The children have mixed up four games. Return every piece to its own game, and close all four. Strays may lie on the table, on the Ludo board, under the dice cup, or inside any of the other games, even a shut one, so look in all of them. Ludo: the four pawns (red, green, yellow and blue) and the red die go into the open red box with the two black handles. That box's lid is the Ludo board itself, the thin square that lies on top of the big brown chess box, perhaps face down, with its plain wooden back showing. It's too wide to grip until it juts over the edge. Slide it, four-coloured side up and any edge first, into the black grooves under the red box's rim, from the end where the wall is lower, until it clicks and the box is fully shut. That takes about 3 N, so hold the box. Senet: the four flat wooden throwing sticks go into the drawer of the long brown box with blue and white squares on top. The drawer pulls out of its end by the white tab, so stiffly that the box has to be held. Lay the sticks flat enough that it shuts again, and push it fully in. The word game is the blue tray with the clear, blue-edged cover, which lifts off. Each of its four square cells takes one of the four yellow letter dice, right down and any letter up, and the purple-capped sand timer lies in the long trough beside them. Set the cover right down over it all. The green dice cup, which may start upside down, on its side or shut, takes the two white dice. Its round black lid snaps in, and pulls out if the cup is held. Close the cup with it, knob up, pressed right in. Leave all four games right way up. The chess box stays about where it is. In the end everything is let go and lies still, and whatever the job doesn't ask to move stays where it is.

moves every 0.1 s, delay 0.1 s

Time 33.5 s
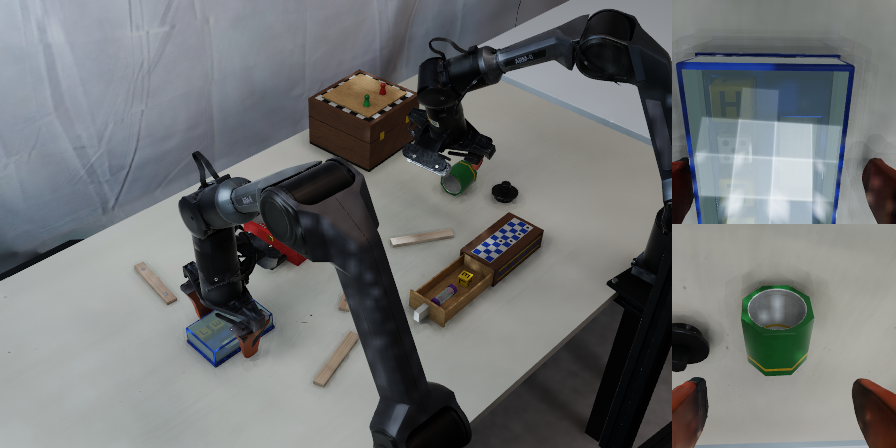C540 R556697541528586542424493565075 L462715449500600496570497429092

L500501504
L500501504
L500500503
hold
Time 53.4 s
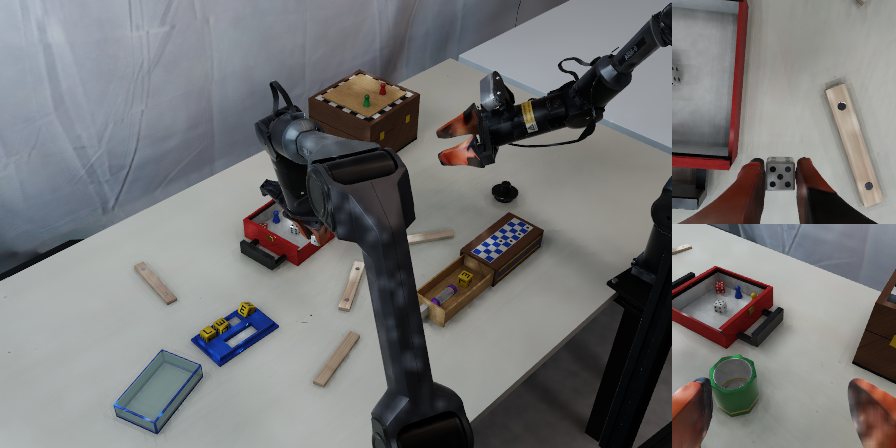C540 R547686527410542515517501599070 L495699487516597517582496444015

R521499512498511501500 L519492521500493502490
R521501513498511501500 L520492521501493501490
R523502513498512501500 L522491523502491501490
R528502515498515502500 L524489528502490501490
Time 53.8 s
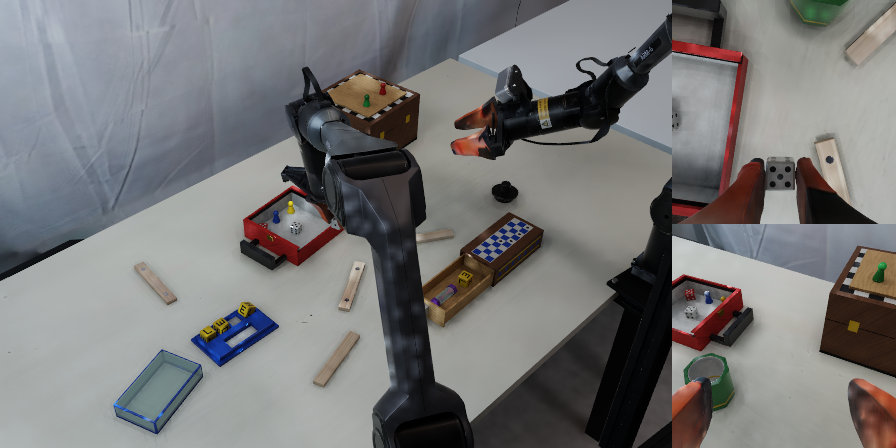C540 R554684532412540526530503595070 L503698495514597519587497450015

R521502511498511501500 L519491521502493501490
R520502511498511501500 L520491521502492501490
R523502512498512501500 L522491523503491500490
R527503515497515502500 L524489528504488500490
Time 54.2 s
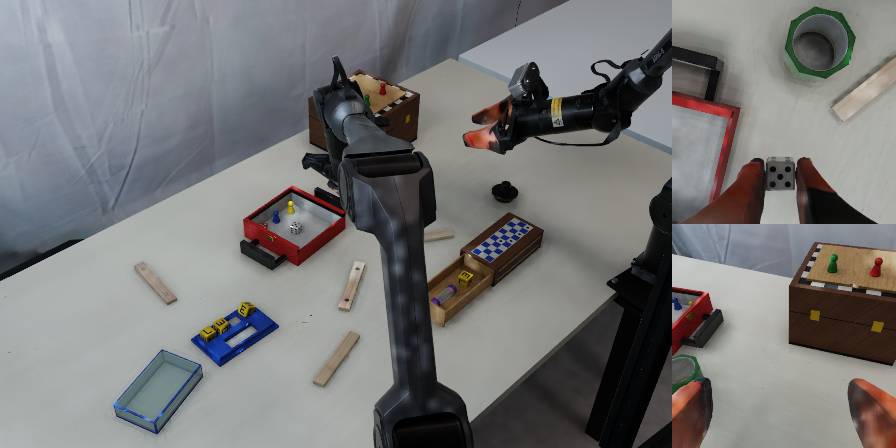C540 R561684536415538537542506591070 L512696503512597523590499457015

R521504511498511501500 L519491521504491500490
R523506512497512501500 L520492522504491500490
R527507514497514501500 L522493525505490499490
R527507514497514501500 L520493526505489499490
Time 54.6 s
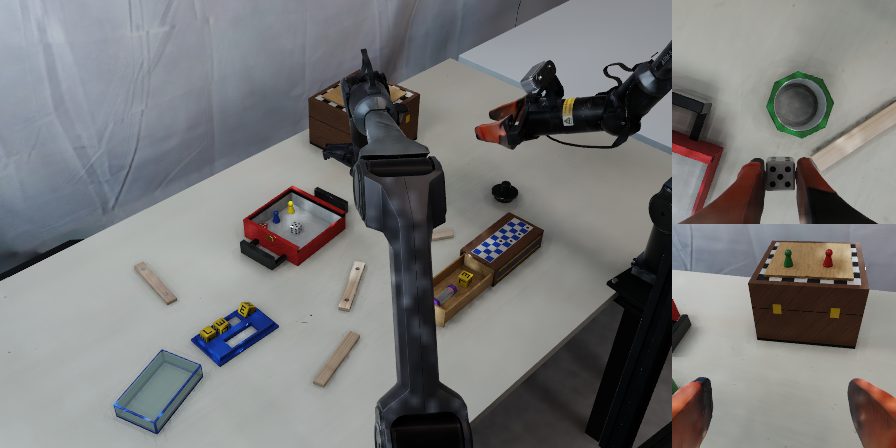C540 R568684540420537547554509584070 L520694511511596527594499466015

R531510516495516501500 L516503519503492499490
R534514519494518501500 L509512513500494500490
R528513514495515501500 L502512508499496501490
R525516513495513500500 L498505506
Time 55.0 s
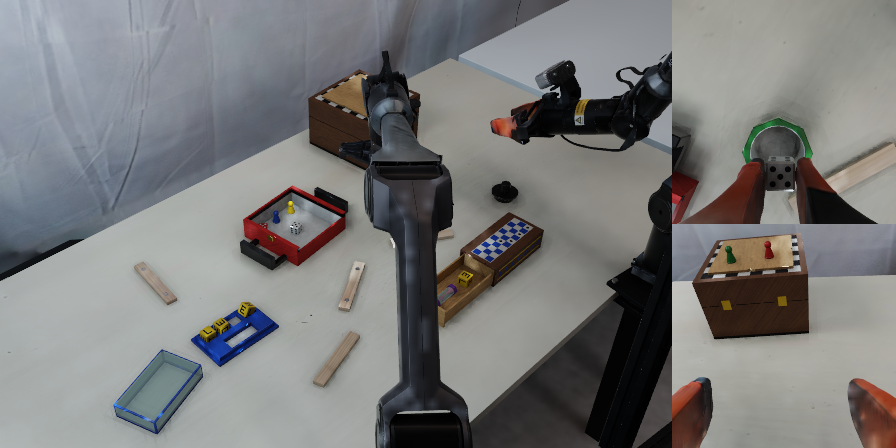C540 R577686545429538559567513573070 L526697516510595529597498474015

R523519511494512499500 L497497503
R522520510493511499500 L498493502
R520519508494510499500 L498493502
R515516504495507499500 L498493502
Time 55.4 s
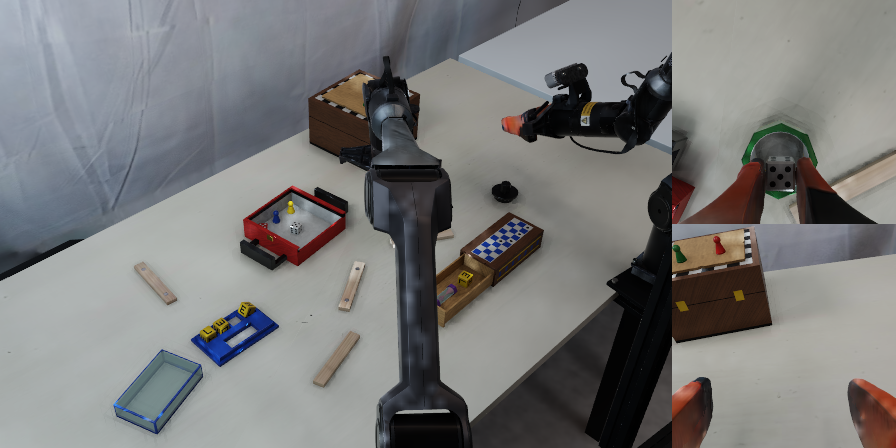C540 R584689550436540566576517563070 L526699517509595529597498475015

R512515502495505499500 L499494501
R510514501496504499500 L499497500
R509514501496504499500 L500498500
R509514501496504499500 L500498500
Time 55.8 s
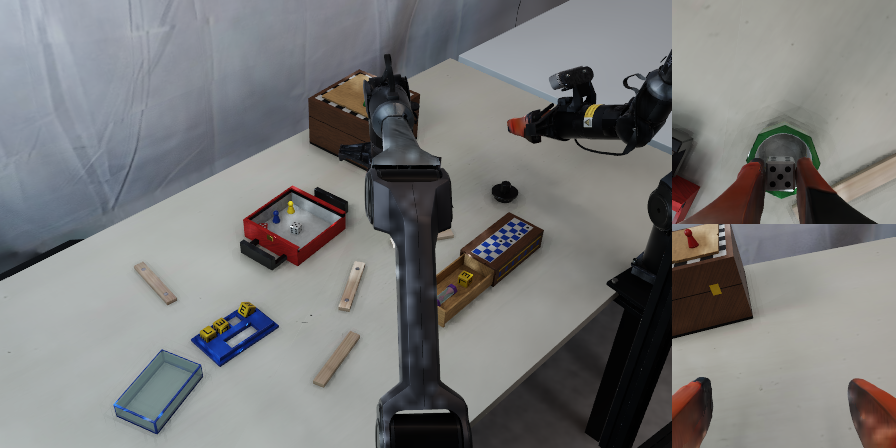C540 R587691551440542568579519558070 L525698518508595529597499476015

R509513501496504499500 L500498500
R509514501495504499500 L500498500
R509513500496504498500 L500498500
R507511499496503499500
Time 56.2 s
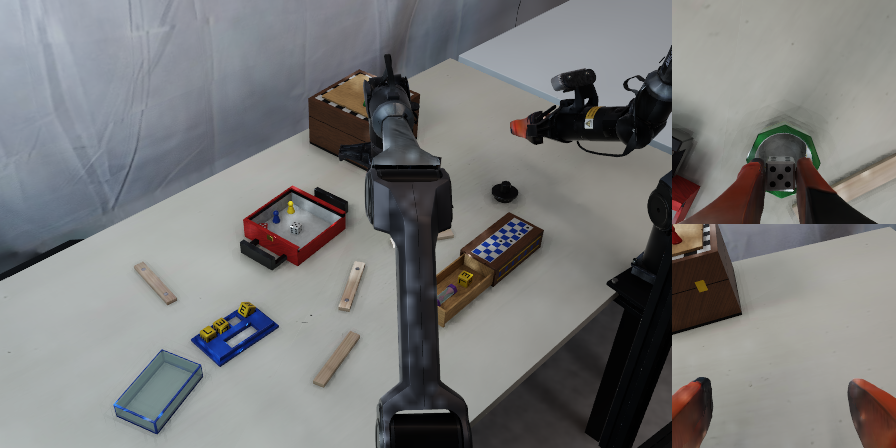C540 R589693552442543569581520555070 L525698518508595529597499476015

R505510498497502499500
R504510497497501498500
R503509497497501498500
R503508497497501499500
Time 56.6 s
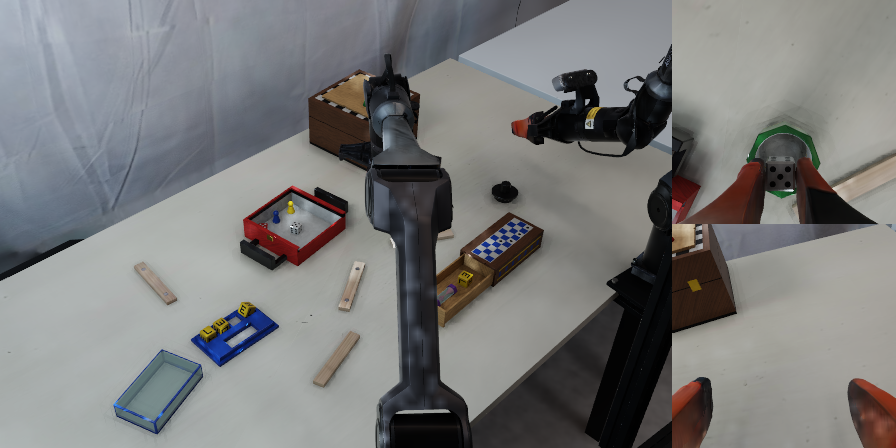C540 R590694553443544570582521553070 L525698518508595530597499476015

R503508497498501499500
R503508497
R502505498
hold
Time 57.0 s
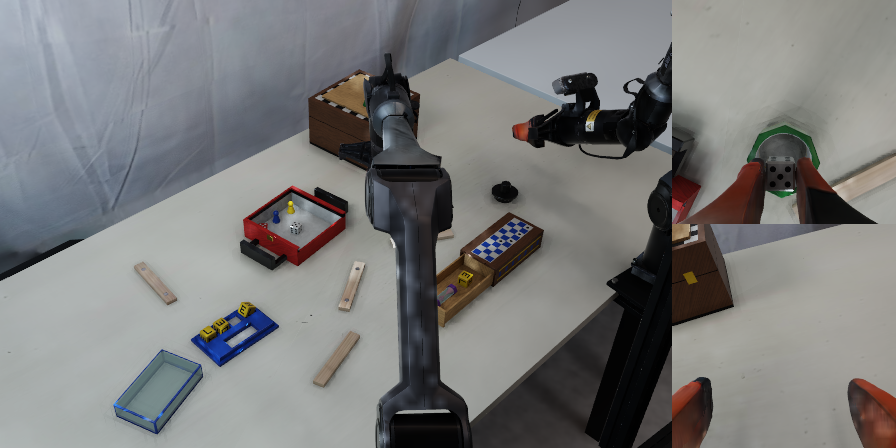C540 R591695552444545570583521552070 L525698518508595530597499476015

hold
hold
L501505500
L502509500
L503512500
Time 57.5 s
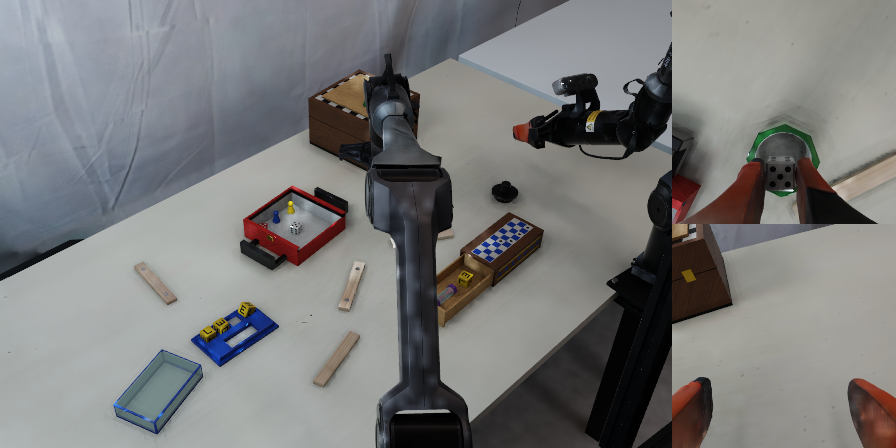C540 R591696552445546570583521552070 L525699517508595529597499476015

L503510502
L502508503
L501508503
L500509503
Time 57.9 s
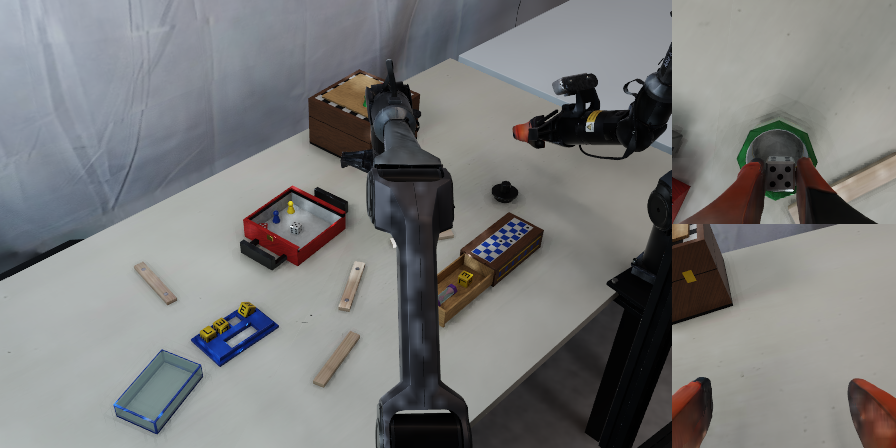C540 R591696552445545570583521552070 L526702516508596528597499476015

L500509504
L500506504
L501504503
L501504502
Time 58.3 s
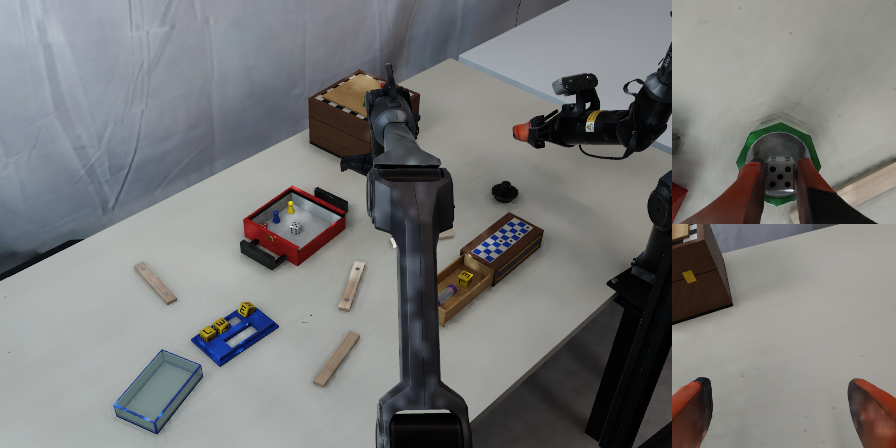C540 R591696552444545570583521552070 L526703517508595529597499476015

L501504502
L501503503
L501502503
L501502502
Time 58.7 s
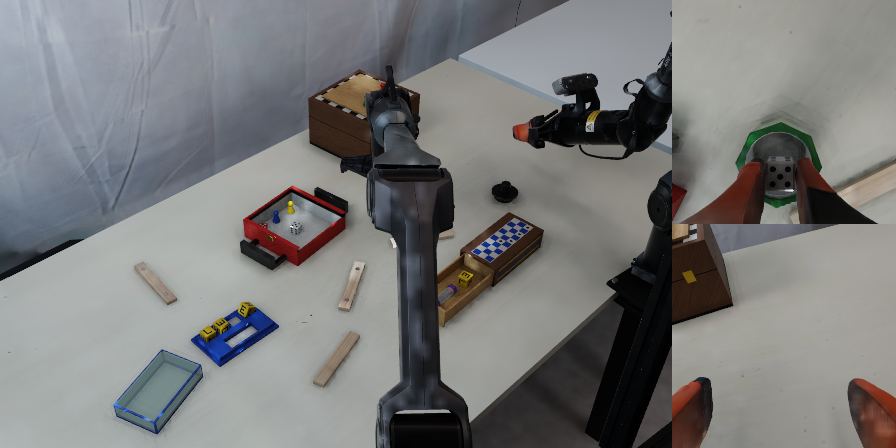C540 R591696552444545570583521552070 L526704517508595529597499476015

L501502502
L501502501
L500502500
L500502500
L500502500
L500502500
hold
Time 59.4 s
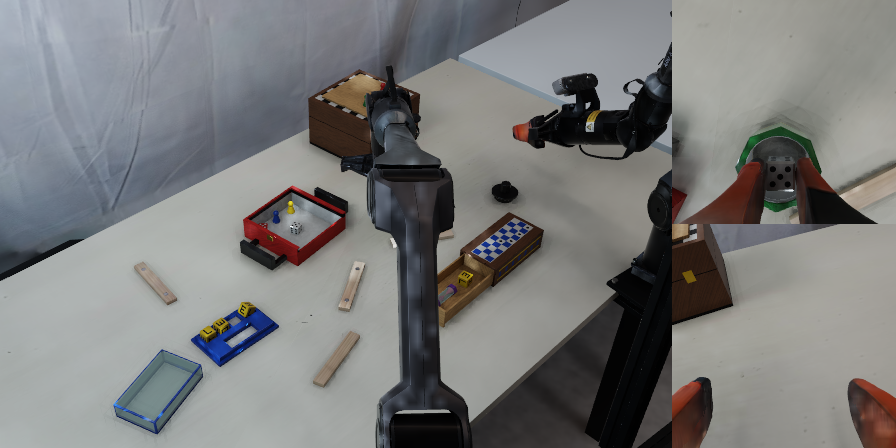C540 R591696552444545570583521552070 L526704517508595530597499476015

hold
hold
L500499500501500499514
L500500500501500499509
L499500500500500500505
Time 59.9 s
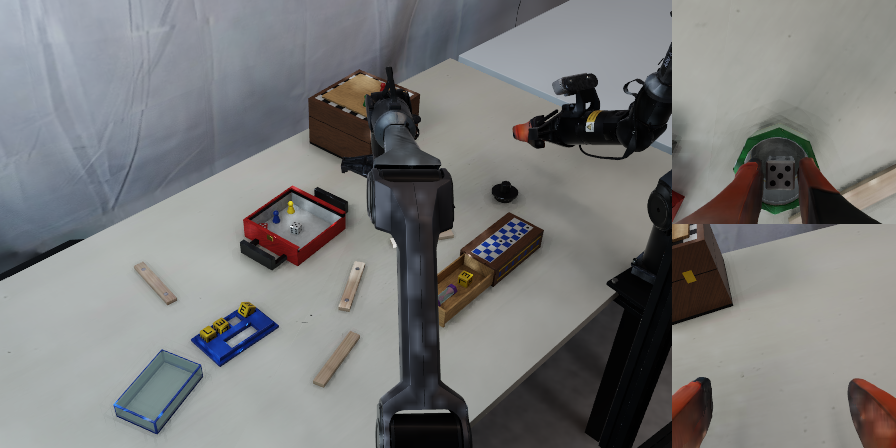C540 R591696552444545570583521552070 L526704517508595530597499476021

hold
L499498499
L499499499
hold
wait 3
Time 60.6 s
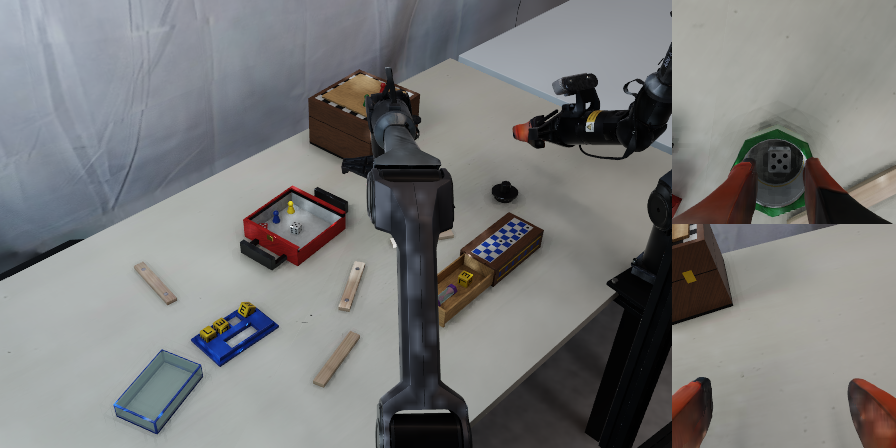C540 R591696552444545570583521552070 L526705517509595530597499476024

L499486498
L499474497
L486472493501502499510
L472474491501504498511
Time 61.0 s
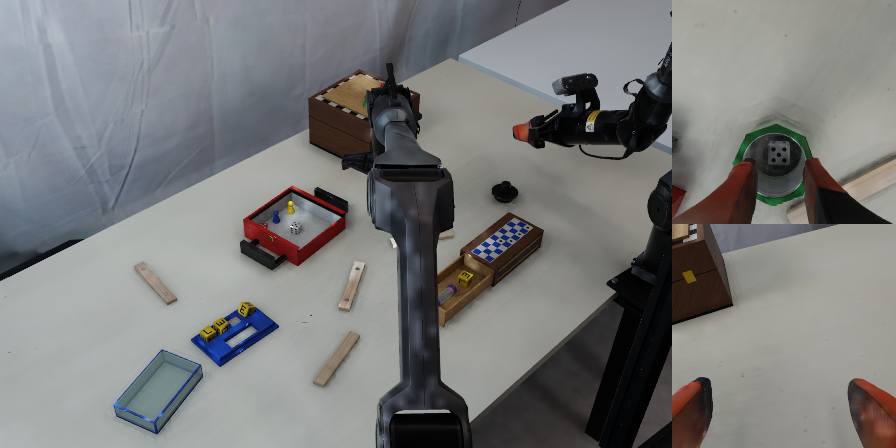C540 R591696552444545570583521552070 L526701517509595529597499475026

L474483493501504498506
L469496491501504497500
L468503491502505497500
L464505490503506496500
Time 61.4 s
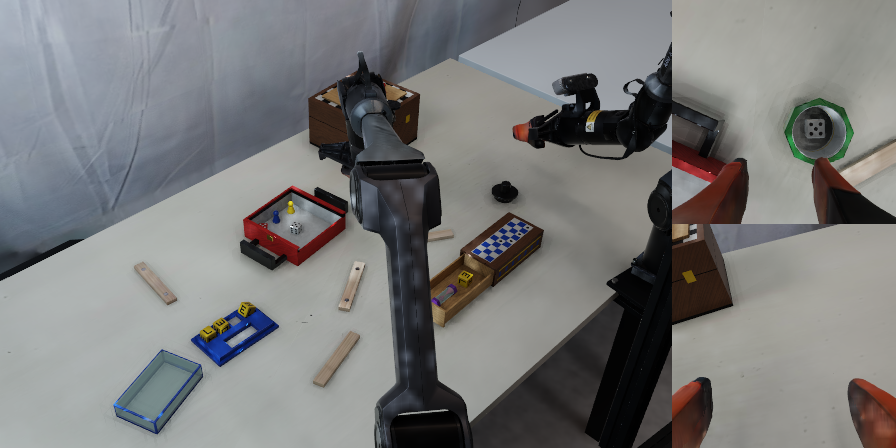C540 R591696552444545570583521552070 L517696514512595529596497471034

L459505492505505497500
L456504493507505497500
L457504494508505497500
L472501497506503498500
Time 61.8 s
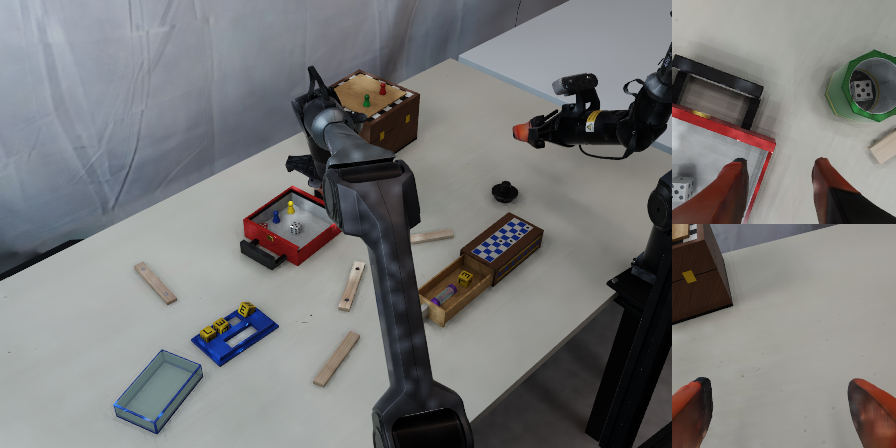C540 R591696552444545570583521552070 L504699510517594531593495465034

L474501497506502499500
L475502497506501499500
L475503497507502499500
L475502497506501499500
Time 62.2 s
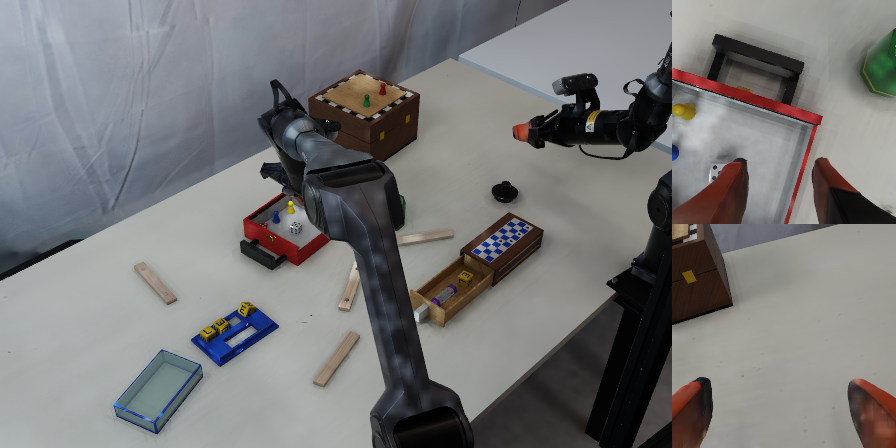C540 R591696552444545570583521552070 L495701508520592535592495461034

L479500498505501500500
L484500499505500500500
L488502499504500500500
L490502499503500499500
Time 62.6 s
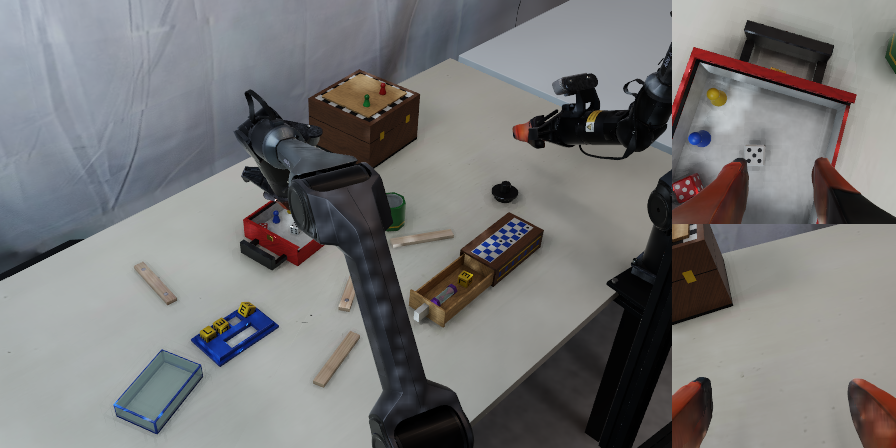C540 R591696552444545570583521552070 L488701507520590539591497459034

L490500499503500499500
L490501499503499499500
L490502499503499499500
L491503500
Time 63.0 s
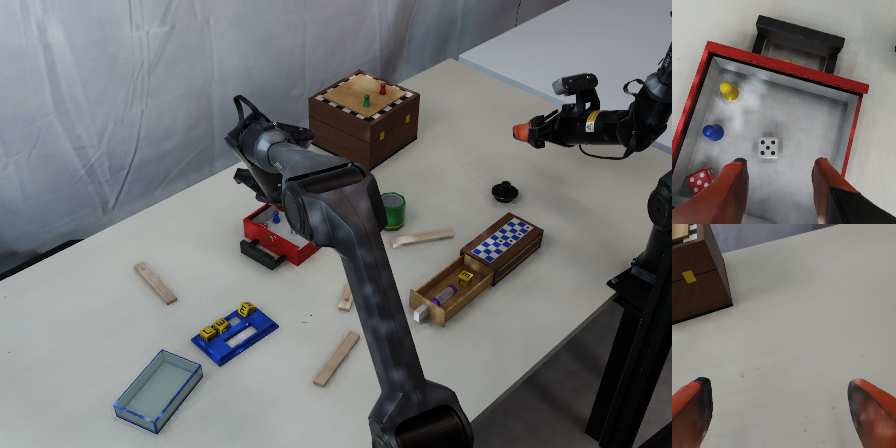C540 R591696552444545570583521552070 L485701507521589541591498458034

L494502500
L496502501
L498502501
L499502501
